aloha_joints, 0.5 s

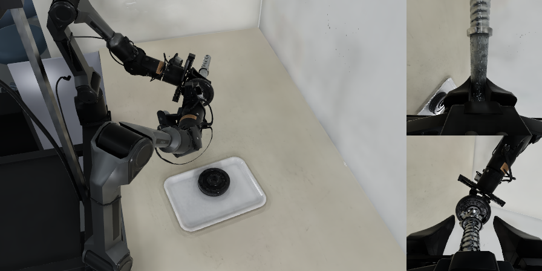R joints 44 104 -54 -41 -41 -71, 299 106 219, 35 91 -23, -9 27 96, 83. L joints -12 81 -20 16 -40 -111, 346 190 190, 87 -36 -32, 37 7 93, 22. Camera 98 -745 994, 17 66 -73, 97 -25 0
[-0.204, 1.417, -0.346, 0.282, -0.691, -1.942, 0.22, 0.768, 1.810, -0.947, -0.724, -0.720, -1.242, 0.84]

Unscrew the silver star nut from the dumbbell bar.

[-0.194, 1.413, -0.347, 0.293, -0.689, -1.957, 0.00, 0.757, 1.824, -0.948, -0.741, -0.752, 0.010, 0.84]
